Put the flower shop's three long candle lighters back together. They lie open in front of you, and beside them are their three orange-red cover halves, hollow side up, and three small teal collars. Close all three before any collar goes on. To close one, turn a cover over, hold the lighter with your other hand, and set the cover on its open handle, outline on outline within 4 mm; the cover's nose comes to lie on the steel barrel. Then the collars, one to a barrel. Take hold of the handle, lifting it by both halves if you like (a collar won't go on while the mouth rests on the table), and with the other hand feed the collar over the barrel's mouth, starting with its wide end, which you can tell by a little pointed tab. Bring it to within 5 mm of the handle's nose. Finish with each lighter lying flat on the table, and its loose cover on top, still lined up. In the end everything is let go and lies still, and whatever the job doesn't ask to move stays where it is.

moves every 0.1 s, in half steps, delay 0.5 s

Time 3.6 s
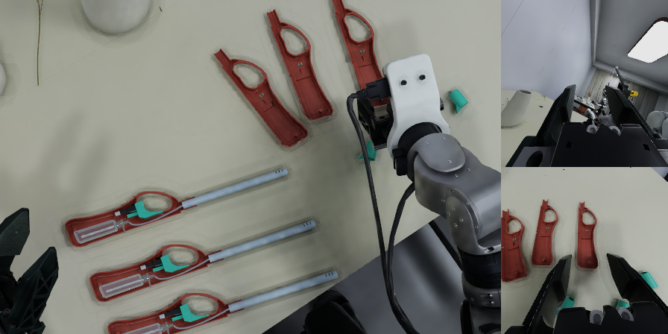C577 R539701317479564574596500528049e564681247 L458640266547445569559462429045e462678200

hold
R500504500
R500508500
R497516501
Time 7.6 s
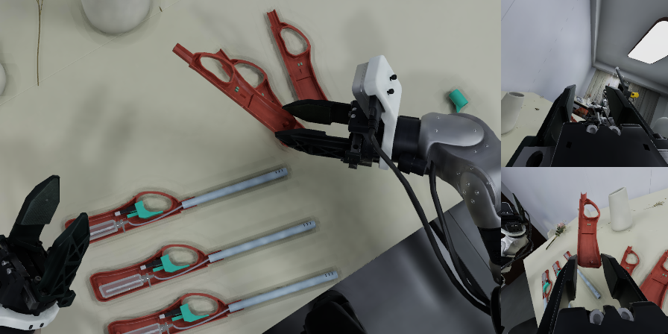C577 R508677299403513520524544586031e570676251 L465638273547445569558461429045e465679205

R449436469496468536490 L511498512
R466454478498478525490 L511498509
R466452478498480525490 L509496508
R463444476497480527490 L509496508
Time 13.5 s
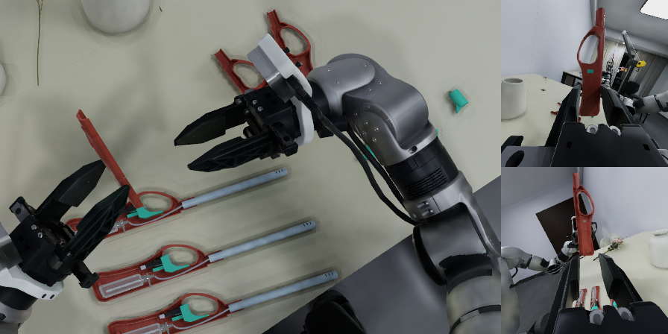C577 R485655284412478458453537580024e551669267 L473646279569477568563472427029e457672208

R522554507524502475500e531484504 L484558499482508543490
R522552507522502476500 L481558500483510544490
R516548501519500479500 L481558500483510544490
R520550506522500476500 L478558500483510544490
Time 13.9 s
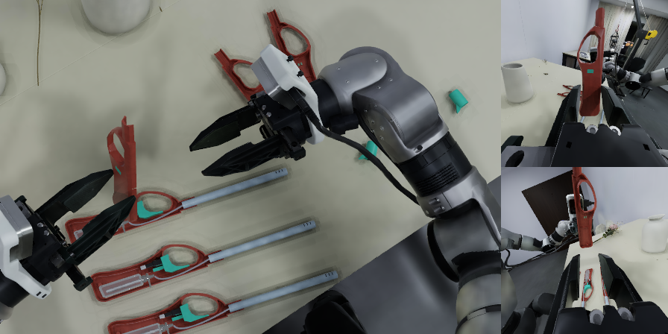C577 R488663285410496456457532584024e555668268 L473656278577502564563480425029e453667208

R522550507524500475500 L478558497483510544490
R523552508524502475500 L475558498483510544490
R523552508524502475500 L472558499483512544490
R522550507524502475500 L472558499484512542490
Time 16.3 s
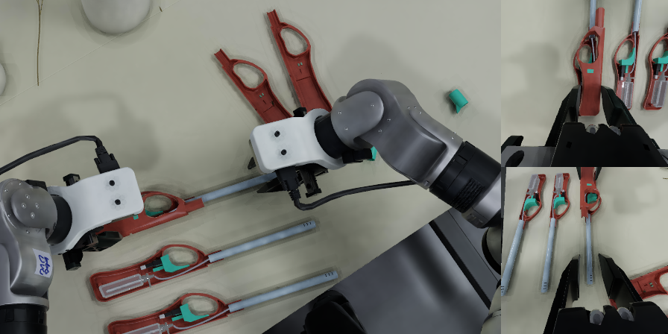C577 R502700288432570477468501595024e566663268 L463701276537592511532498405029e455651226

R506500506 L491494506
R504500505 L494494506
R502500504 L498496503
hold
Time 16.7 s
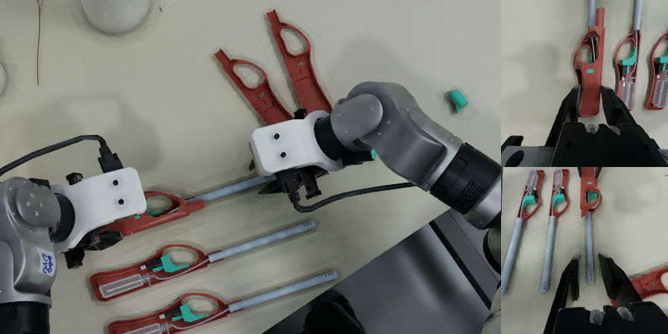C577 R502701288433570477468500595024e566663268 L464701276536593511531499405029e455651226

hold
hold
hold
R500504500 L497502501
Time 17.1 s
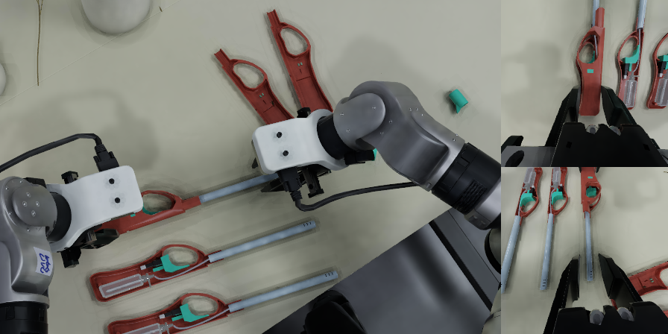C577 R503701289433571478469500595024e566663268 L462700277535593512532500405029e455651226

R500508500 L494504498499500502490
R499514497 L493506500498500503490
R499520497 L497506501
R501520496 L497506498498500503490
R501518496 L499508497
R501516496 L502508497
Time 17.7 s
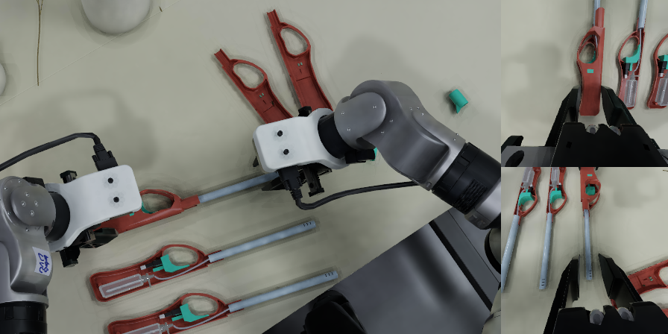C577 R503701289433571479470500595024e566663268 L462700277534593513533501405029e455651226

R498510496 L501510498
R499506497 L504510498
R501504496 L502512497
R499502494 L502510497
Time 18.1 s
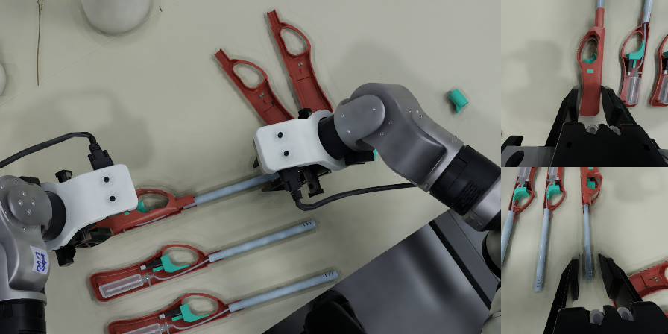C577 R503704290433571479470500595024e566664267 L461701277533594513533501406029e456650227

R499502494498498499482 L503512495
R498500496498498499482 L503512495
R498500496500498500492 L505512496
L505510496
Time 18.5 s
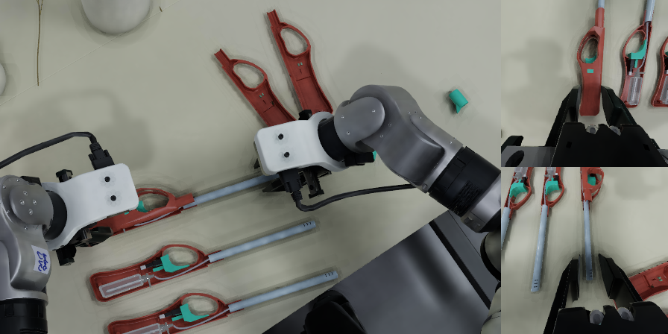C577 R503705290433571479470500596024e566664267 L460701277532594513533502406029e456651227

L505510496e499494502
L503510495e499494502
L505506496
L501504498
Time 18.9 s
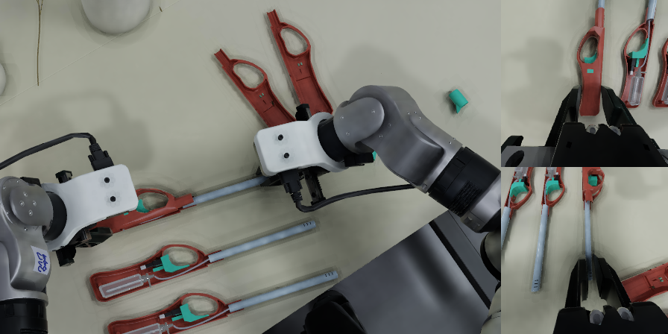C577 R503705289433571479470500595008e566664267 L460702277532594513533502406029e456651227

hold
hold
hold
hold
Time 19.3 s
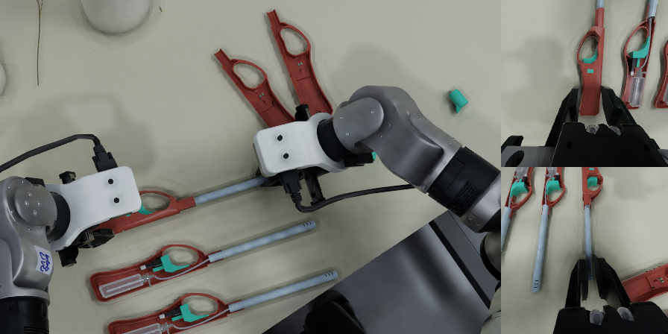C577 R503705289433571479470500595008e565664267 L461703277532594512532501405029e456650227

hold
L500500500500500500515
L500500500500500500515
R500500500500500500516 L500498500500500500512
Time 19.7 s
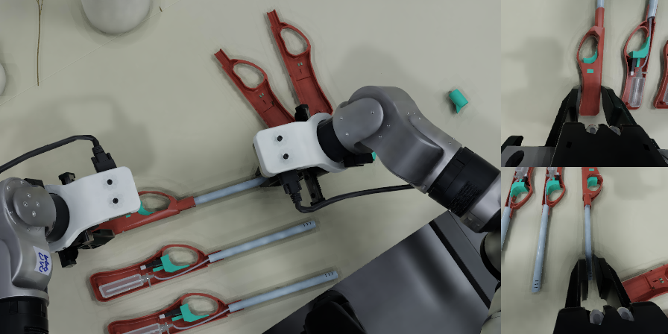C577 R503705289433571479470500595008e565664267 L461703277532594512533501406029e456650227

R500500500500500500516
R500498500500500500511
hold
R502492501 L500490500
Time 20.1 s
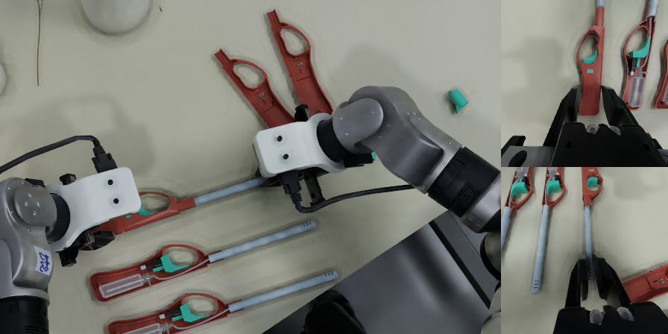C577 R503705289433571479470500595008e565664267 L461703277532594512533500405031e456650227

R503486502 L500484500
R505468503499502502500 L502468501502500497500
R508454505498504503500 L501454498503498495500
R525454509496514509521 L504452493506494483500
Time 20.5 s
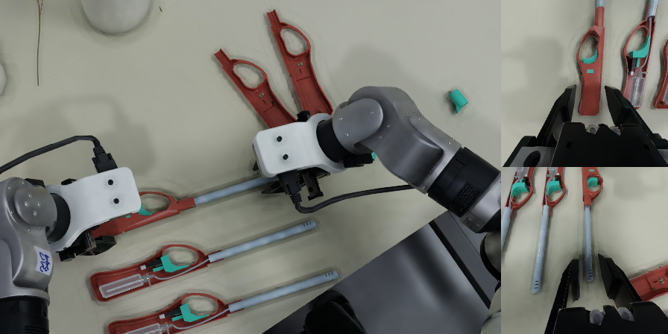C577 R503705289433571479469500595023e566664267 L461703277532594511533500405043e456650227

R541462515496524514521 L508456488510490473500
R545472520496536517512 L513462484514486464500
R535472527498540518500 L515464484515486459500
R526478526497544515500 L517464485517484456500
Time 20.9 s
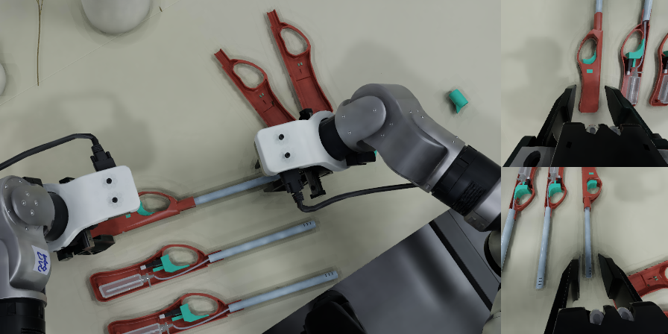C577 R504703289434572479469499595024e566664267 L461701277532594512532501405043e456649227

R519482529500544512500 L515462488520484455500
R514488526500546507500 L512460486520484455500e480504451
R510492525498546506500 L515456488522486455500e485504454
R505496522498546503500 L514460485520486455500
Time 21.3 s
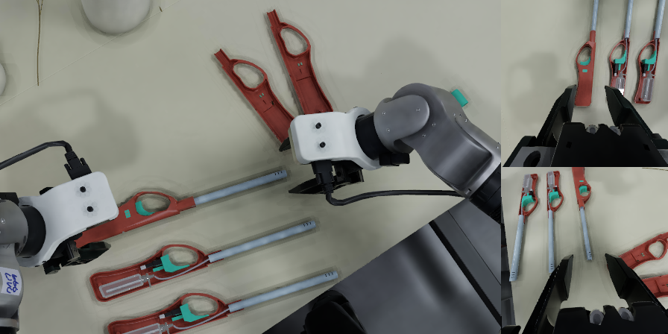C577 R511698291427567488484501599044e574662263 L461694274545587519539500408043e450648220

R505500522496546502500 L515464484518486454500
R501502520497546501500 L510456488521484457500
R501506517498546499500 L510454488522484455500
R499508516498546496500 L509452487522482455500
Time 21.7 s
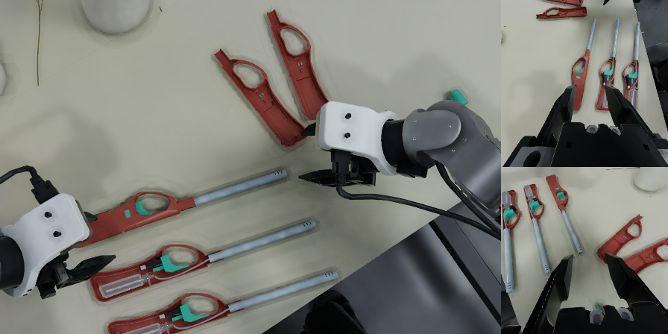C577 R515697295423563507511502599044e579663258 L463689270563571532548497412043e447650212

R497510515498544496500 L509452487521482457500
R496510514499544494500 L505452484523482458500
R494512513499542494500 L504454486521484461500
R497508508499528494500 L502462494516488472500
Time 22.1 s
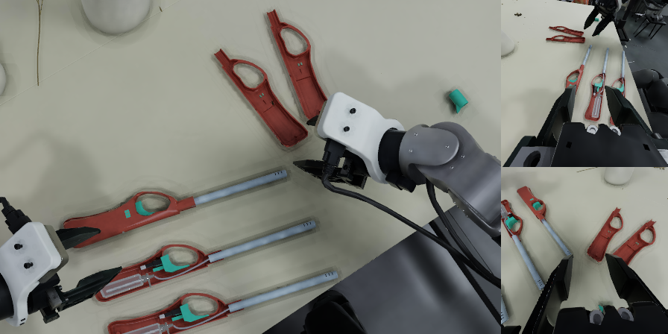C577 R515697299427562528538503592044e578667255 L465684267575550543554490417043e445653204

R499508504499522494500 L499468494515490477500
R499506504501520496500 L498474492511490479500
R492506502499520497500 L499476490511490479500
R495506504501516496500 L499476490510492480500
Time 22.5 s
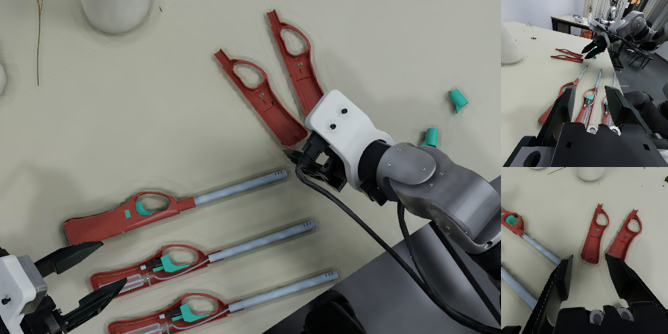C577 R513698302438563547562503578044e572674252 L467679263580525555559483421043e445656196

R495506504501514496500 L498476492510492480500
R496506502502512497500 L497478491510490480500
R496504499501508498500 L497482493510492485500
R497502498 L498486496505494492500
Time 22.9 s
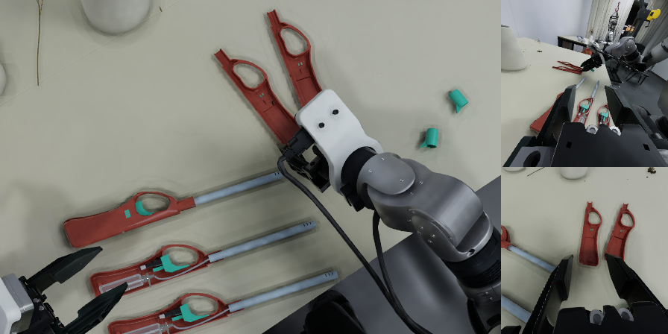C577 R513700303447564555574502568044e565679251 L468675262579509561561479424043e446658192

R495500497 L497490498
R495500497 L497494498
R495500497 L495498497
R495500497 L495498497
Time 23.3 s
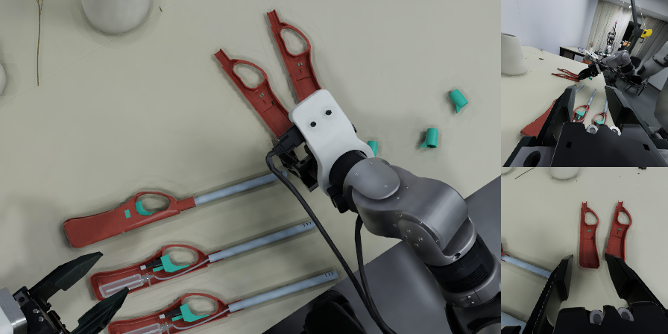C577 R512700304452565560579502561044e561681250 L468672261577499564562475425043e447660189

R495500497 L495498497
hold
hold
hold
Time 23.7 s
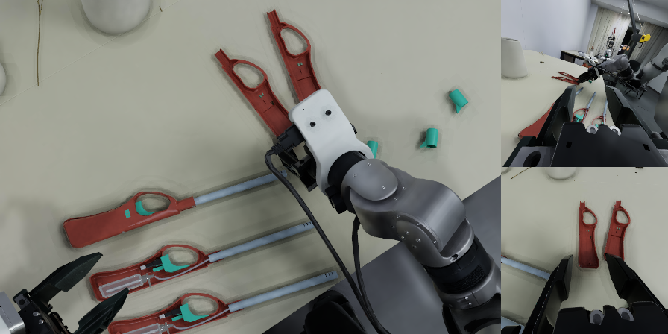C577 R512700304454565561580501560044e560681250 L468671260576495565562475426043e447660188

hold
hold
R500506500
R502510501
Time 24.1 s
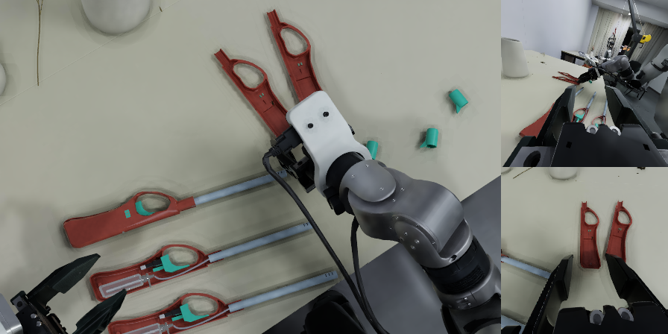C577 R511700304453565561580501560044e560681250 L468671260575494566563475426043e447660188

R502520501500502500500
R503530502
R503528502
R502522501
R503512502
R503508502
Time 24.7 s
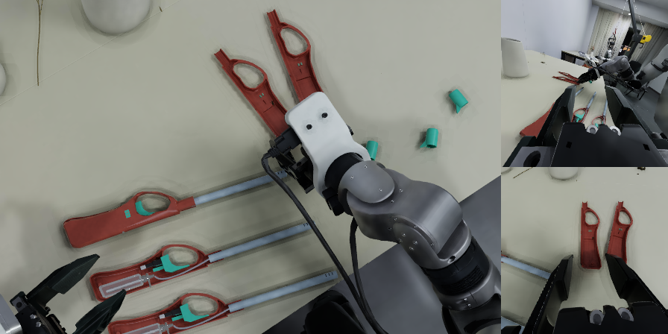C577 R511701304454564561580501560044e560681249 L468671260575494566563475426043e447660188

R504504501
R504504501
R504502501498502499475
R504502501498502499475
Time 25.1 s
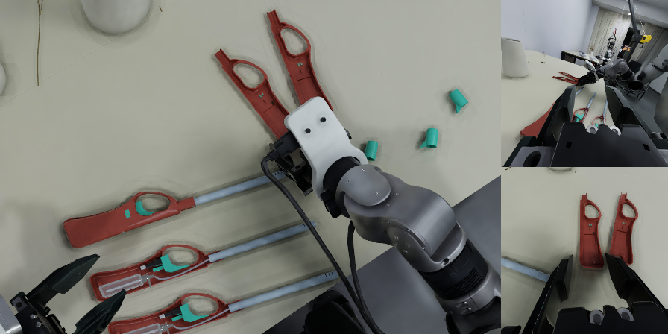C577 R511705304454564561580501560044e561681248 L468671260575494566563475426043e447660188

R504502501498502499486
R503502499498502499490
R501492498500500500490 L500498500502500497500
R499484497499498502490 L503496499503498495500
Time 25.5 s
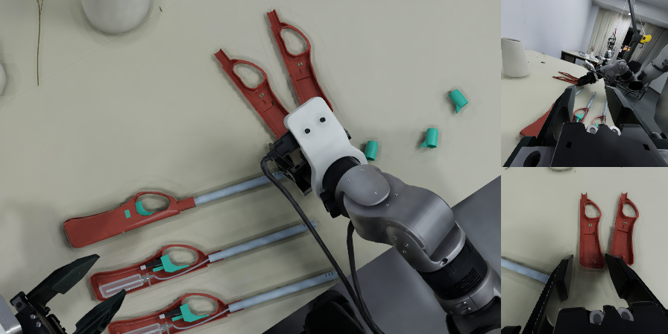C577 R511705304454564561580501560039e561681248 L468671260575494566563475426043e447660188

R492468487496492509490 L505490496506496487500
R484452480497486519490 L509486494508494481500
R479448470496478528490 L509478494511492476500
R475448465494474534490 L509476494512492474500
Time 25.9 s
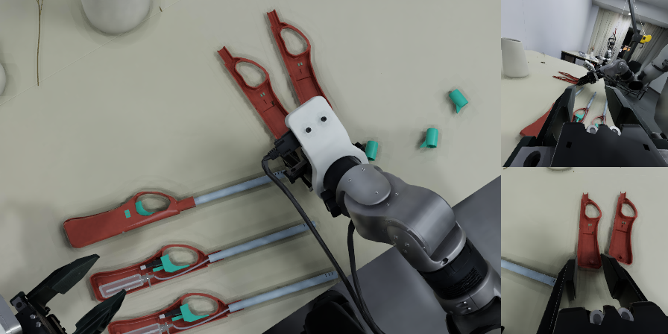C577 R512705304454564561581500559031e561681248 L468671260575494566563475426043e447660188

R473450461490470537490 L509476494512492474500
R469448460491470539490e531488496 L509476494510492473500
R471448460493470541490 L509476494510490473500
R471448457493472541490 L509476494510490473500
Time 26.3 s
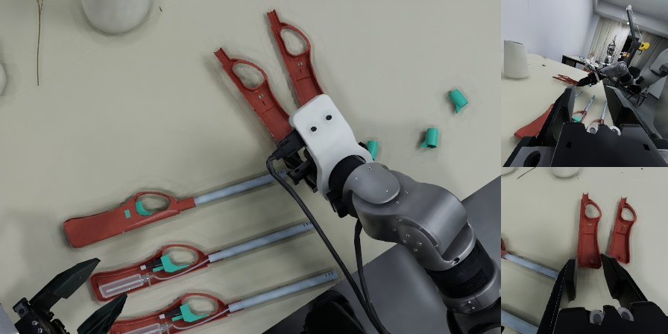C577 R511700302449563558578506563031e562681248 L468670259572487568563472428043e448661186

R471444460493472541490 L510476492512492474500
R473446461491472539490 L510476492511492476500
R475446462491472539490 L510478492511492476500
R477450461491472539490 L510478492511492476500
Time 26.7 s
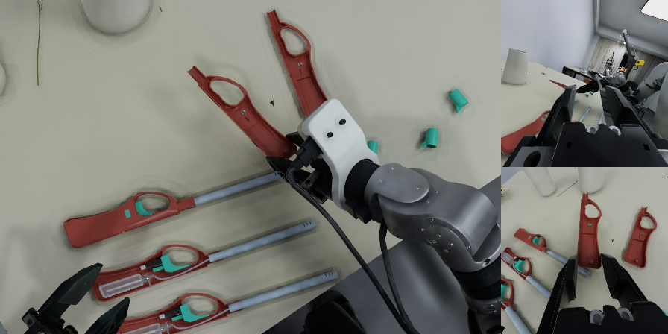C577 R507693296428554544563524573031e566680248 L469666257565473571562466430043e450664183

R478450460491472539490 L510478492512492474500
R478450460491472539490 L511480490510492473500
R478450460489472538490 L511480490510492473500
R477452459489472538490 L511480490509492475500
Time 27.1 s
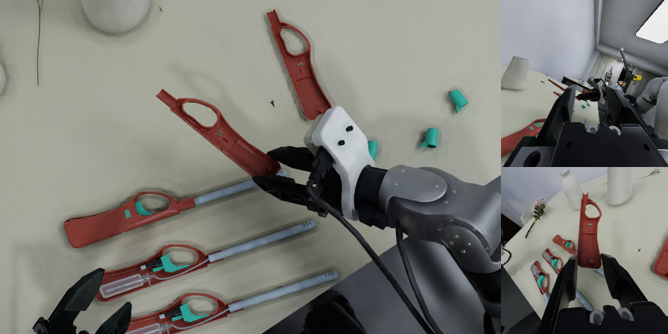C577 R502685288412538528543540581031e569679246 L470662256555459573561461431043e453666180

R477450459489470538490 L511480490509492475500
R477450459489470538490 L512480489509492475500e534528489
R480450458489470538490 L514480490510494473500e538530489
R480450458489472538490 L517480489511494476500
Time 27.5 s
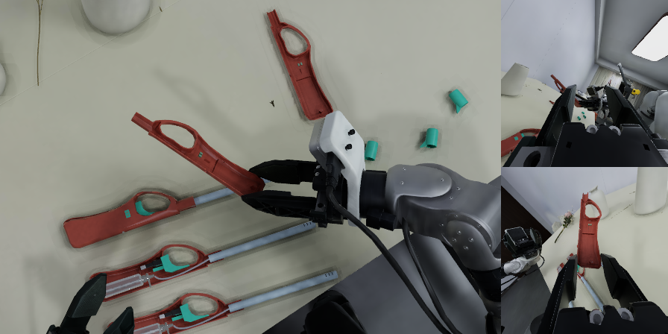C577 R499677282402519511519551584031e570679246 L471659255544447573559456433043e456669178

R480450458489472538490 L526480500509498482500
R483454460490472537490 L532480509506498487500
R490466472493480526490 L531488511503500492500
R493474478493484522490 L532490514
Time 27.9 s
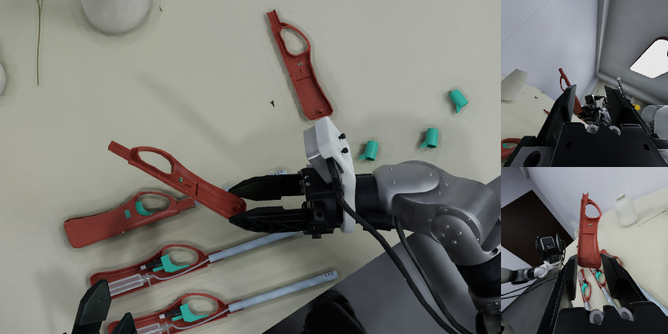C577 R495670275400498493493558581031e567680246 L471655253529437572556450434043e460673176

R493476481495486518490 L533492519
R492476483495488518490 L535490520
R494480484495490516490 L532494516
R494482487496490514490 L528496511
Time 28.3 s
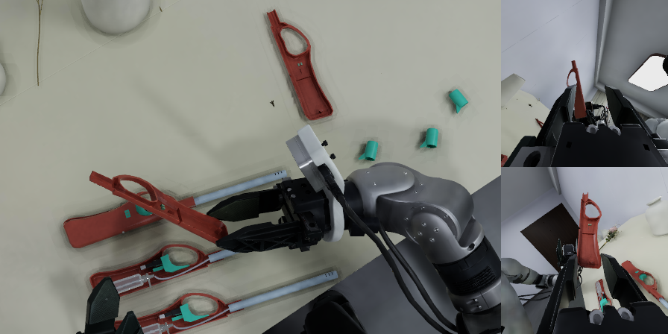C577 R491662268405477479469558575031e563681247 L473652254518431570553447434043e465677177

R495484490498492511490 L526496507
R497484491498494511490 L526496507
R498486489498494511490 L528494509
R498484489497492512490 L527494510
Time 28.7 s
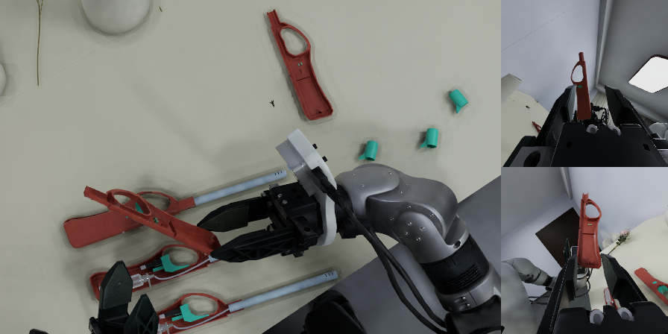C577 R490659265409468473459557571031e561682247 L476650257517431570553446435043e466679180

R498486492496494509490 L524496506
R499490494498496506490 L521498501
R499492497 L517500499
R499492497 L516500498
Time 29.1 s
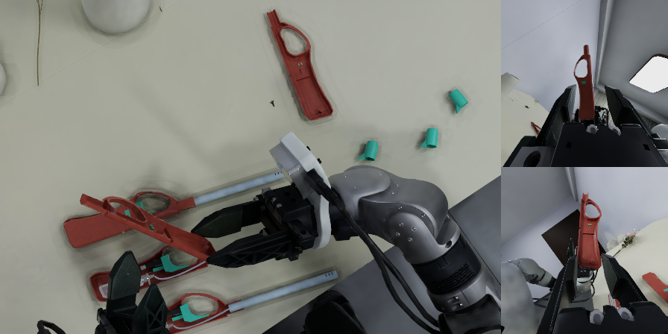C577 R489658264412464470454556569031e559682247 L478649259517431571553446435043e467680182

R499494497 L516500498
R499494497 L516500498
R501494498 L513500499
R501496498 L508498498
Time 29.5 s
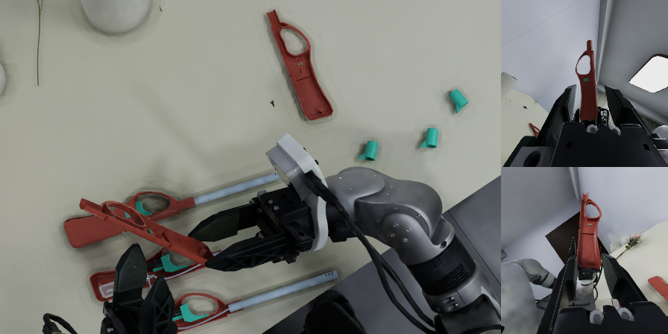C577 R489657263413461469451555568031e558683247 L479649261517431571553446435043e467681183

L506498499
hold
hold
hold
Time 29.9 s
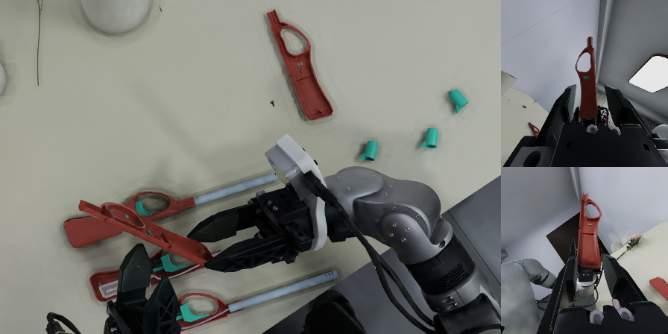C577 R488656263414460468450554567031e558682247 L480649261518431570553446434043e467681183

hold
L502500504501502498500
L505498508499502497500
L508498517496502495500
